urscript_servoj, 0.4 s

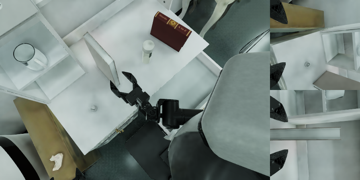R joints 8 0 45 -95 4 -4 -45, 448 34 154, 100 -2 -8, -2 -100 -5, 69. L joints 33 7 60 -141 0 46 -76, 262 445 208, 74 -29 -60, -36 -93 1, 92. Camera 195 137 865, 19 -17 -97, -67 -75 0
servoj([0.1323, -0.0076, 0.7854, -1.6519, 0.0664, -0.0779, -0.7814]) # right
rq_move(64) # right
servoj([0.5830, 0.1214, 1.0409, -2.4575, -0.0064, 0.8043, -1.3279]) # left
rq_move(0) # left

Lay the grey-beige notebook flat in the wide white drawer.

servoj([-0.0279, -0.0016, 0.7809, -1.5401, -0.0289, -0.0701, -0.7719]) # right
rq_move(195) # right
